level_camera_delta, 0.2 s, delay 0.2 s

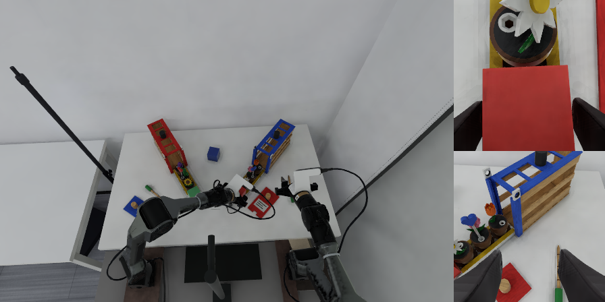R 217 806 411, -10 57 82, 99 0 12, 45. L 25 999 438, 31 86 41, 78 1 -62, 69. Camera 1032, -2 83 56, 100 2 0

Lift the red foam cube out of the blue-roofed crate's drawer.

R500500500500500500499 L503491507501498497501
